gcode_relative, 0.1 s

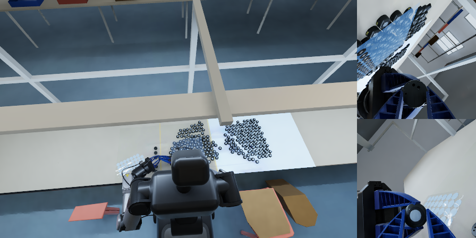R 286 148 132, 28 95 11, 65 -11 -75, 25. L 284 163 138, 62 -74 -27, 67 32 67, 25. Camera -95 21 1420, 49 -3 -87, -8 -100 -1

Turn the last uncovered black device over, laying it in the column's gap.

T1 G91 G1 X0.0 Y0.0 Z0.0 A0.0 B0.0 C0.1 S16.7
T2 G91 G1 X0.0 Y0.0 Z0.0 A0.0 B0.0 C0.0 S17.1
